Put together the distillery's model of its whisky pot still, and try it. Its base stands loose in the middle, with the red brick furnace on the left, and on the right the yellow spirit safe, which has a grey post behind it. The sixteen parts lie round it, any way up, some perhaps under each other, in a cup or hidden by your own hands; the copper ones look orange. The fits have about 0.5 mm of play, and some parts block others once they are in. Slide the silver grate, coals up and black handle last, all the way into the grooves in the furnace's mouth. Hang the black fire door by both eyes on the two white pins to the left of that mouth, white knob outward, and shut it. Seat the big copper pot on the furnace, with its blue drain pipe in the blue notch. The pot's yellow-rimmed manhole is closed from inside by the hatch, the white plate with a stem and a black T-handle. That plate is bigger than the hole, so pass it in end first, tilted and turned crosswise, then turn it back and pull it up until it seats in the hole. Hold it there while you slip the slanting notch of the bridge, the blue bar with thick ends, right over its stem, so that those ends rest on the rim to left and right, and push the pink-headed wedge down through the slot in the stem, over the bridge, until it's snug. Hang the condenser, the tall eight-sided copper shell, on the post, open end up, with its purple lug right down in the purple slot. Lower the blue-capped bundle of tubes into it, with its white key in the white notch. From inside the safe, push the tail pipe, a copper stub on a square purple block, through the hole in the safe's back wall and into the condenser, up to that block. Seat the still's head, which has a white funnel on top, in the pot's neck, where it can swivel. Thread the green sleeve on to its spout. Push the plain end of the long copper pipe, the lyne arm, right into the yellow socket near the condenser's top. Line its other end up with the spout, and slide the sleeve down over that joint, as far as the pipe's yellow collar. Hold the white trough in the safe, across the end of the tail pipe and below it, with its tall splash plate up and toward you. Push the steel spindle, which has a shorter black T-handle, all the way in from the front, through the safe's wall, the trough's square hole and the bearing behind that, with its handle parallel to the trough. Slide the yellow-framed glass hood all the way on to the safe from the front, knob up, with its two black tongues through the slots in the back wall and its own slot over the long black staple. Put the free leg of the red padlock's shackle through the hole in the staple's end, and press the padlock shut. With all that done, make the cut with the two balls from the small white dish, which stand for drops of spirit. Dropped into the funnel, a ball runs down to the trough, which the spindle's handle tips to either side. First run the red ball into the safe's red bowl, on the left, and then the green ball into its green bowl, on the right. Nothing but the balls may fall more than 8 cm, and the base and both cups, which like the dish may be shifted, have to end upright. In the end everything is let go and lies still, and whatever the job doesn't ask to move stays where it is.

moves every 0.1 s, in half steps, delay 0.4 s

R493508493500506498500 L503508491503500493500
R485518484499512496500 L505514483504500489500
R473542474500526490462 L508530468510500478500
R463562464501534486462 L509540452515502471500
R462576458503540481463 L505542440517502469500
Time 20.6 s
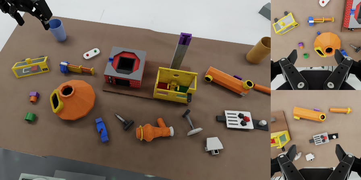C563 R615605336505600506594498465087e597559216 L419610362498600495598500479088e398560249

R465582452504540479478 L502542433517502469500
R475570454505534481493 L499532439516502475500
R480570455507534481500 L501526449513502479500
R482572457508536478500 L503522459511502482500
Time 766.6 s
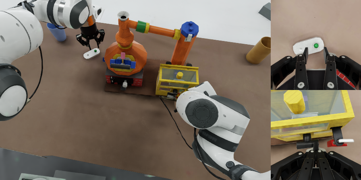C563 R550673330511584553597501477000e591558210 L448683405500600500595500531040e413588294

hold
hold
R500494498 L500508500
R499486496 L500514502500502502500
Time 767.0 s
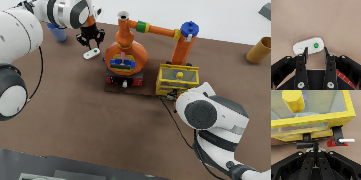C563 R550674330512584553597501477000e591558211 L448683405500600500595500531040e413588294

R498470490 L500528502
R499456484 L500538502
R503436473496498503500 L499544504
R509420460493498505500 L499544506
R528412450489496508500 L499534508
R547410443488494510500 L500524512
R548430442488494510500 L500516512
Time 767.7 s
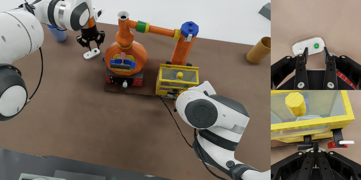C563 R550671331511583554597502477000e592558209 L448686404500600500595500531040e413588294

R556442439488494510500 L500514512
R560450438486492513500 L500512512
R562452438484490515500 L500512512
R564446440483490517500 L502512512
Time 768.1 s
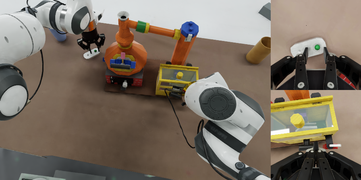C563 R554659330509585552597504477000e596557202 L447689404500600499595500531040e413589294

R562444440483490517500 L502510512
R554444441485488517500 L502504512
R549444444485488519500 L500500510
R541446448485488519500 L499498506
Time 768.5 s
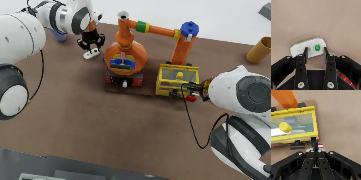C563 R565651328506587549597506478000e604557193 L447690404500600499595500530040e413589295

R534452453487488519500
R513466459489488516500e534516461
R505474462491488516500e526514467 L496498499
R502480465490488514500 L497498496
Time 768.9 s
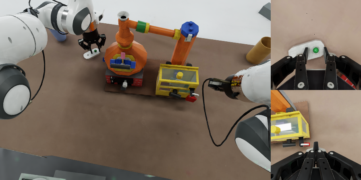C563 R577642325501589545597509478000e611559186 L448691405500600500595500530040e414590295

R506482466490490512500 L497498496
R508482468490490512500 L497498496
R506484468492490514500 L499498496
R498486468494490513500
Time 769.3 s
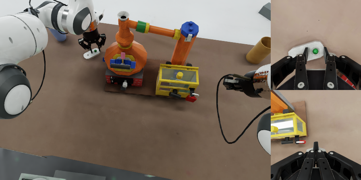C563 R583637322497591542597513479000e616561181 L448691406500600500596500530040e414590296

R496490468494490513500
R494490467494490513500
R496490466494490513500
R496490466494490513500
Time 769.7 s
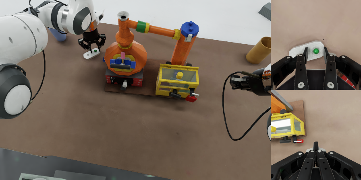C563 R587635322496592540597513479000e617561181 L448691406499600500596501529040e414590296

R492490467494490511500
R486492468494490511500
R482492471496490511500
R480494471496490511500
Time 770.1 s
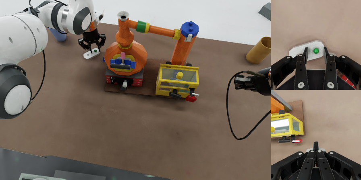C563 R590635321495592539597514479000e618562180 L448691405499600500596501529040e414590296

R480494471496490511500
R480494471496490511500
R483494475498490511500
R486496480499494506500
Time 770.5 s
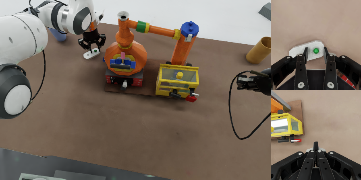C563 R591634321495592539597514479000e618562179 L448691405499600500596501529040e414590296

R489502486499496504500
R492508491
R493508495
R496506501
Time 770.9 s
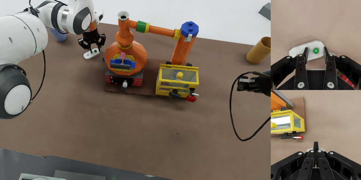C563 R589633319490592537597517482000e619563178 L448691405499600500596501529040e414590296

R496502503
R499500504
R499500504
R499500504
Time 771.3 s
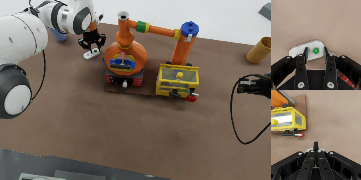C563 R589633317489592536597519483000e620563177 L448691405499600500595501530040e414590296

R499500504
R499500504
R499500504
R499500504
R501500504
R501500504
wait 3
L500502498500500500460
L500502498500500500460
L500502498500500500462
L500502498500500500477
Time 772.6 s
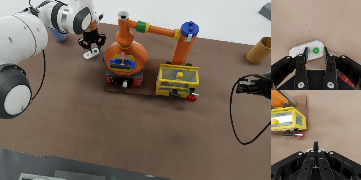C563 R588633317488592537597519484000e620563177 L448691406499600500595501530040e414590296

L500502498500500500487
L500502498500500500487
L500502498500500500487
hold
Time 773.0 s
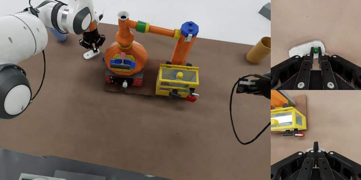C563 R588633317488592537597519484000e620563177 L448691406499600500595501530013e414590296

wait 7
L502488500
L502474500
L509444494502496498490
L516418489503492495490
L531388478504486491490
L541368468506482489490
L551356458507480484490
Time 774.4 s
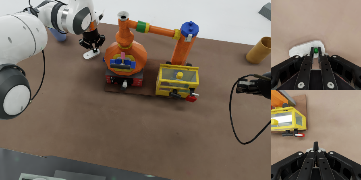C563 R588634317488592536597519484000e620563177 L448690405499600500595501530013e414589295

L558352451509476480490
L562352448508476478490
L559354447508474478490
L559356447508474478490
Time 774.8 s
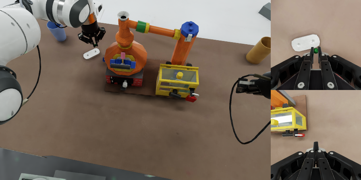C563 R588634317488592537597519483000e620563177 L451675404501600504593498536013e413584290

L562356448508474478490
L562356450508474478490
L562356450508476478490
L562356452508474478490
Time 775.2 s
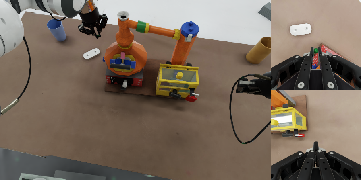C563 R588633317488592537597519483000e620563177 L460653398508599511587488548013e412574279

L563356454508474478490
L561356456510472476490
L562354458510472476490
L562370460510474478490
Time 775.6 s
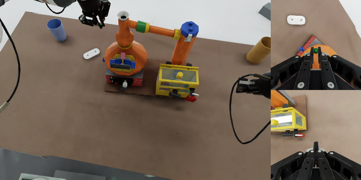C563 R588633317488592537597519483000e620563177 L468631391513597519578478558013e410568269

L562384462509476480490
L559420465506482487490
L552448472504488491490
L545468480503494495490
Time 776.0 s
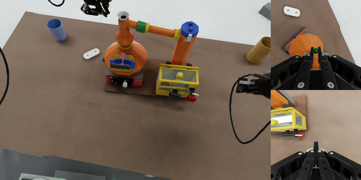C563 R588633317488592537597519483000e620563177 L476611384519594528565466568013e408564260

L531480490
L526486495
L524488496
L524490496
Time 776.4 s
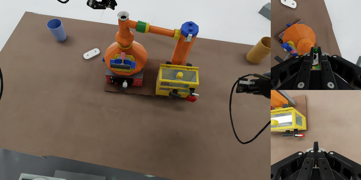C563 R588633317488592537597519483000e620563177 L483600378523592533556460572013e407563255

L525492493
L521494494
L522496496
L520496496
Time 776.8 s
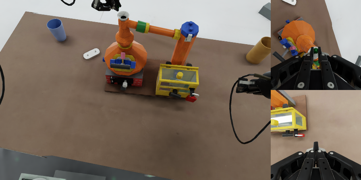C563 R588633317488592537597519483000e620563177 L487599376523591534555459573013e408562255

L518496499
L514492501
L511490502
L509488504
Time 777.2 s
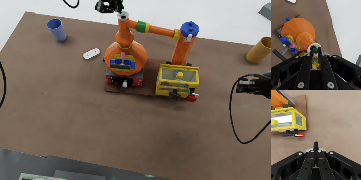C563 R588633317488592537597519483000e620563177 L489600374523592533555460573013e408562254

L509486504
L509486504
L507488503
L504490501
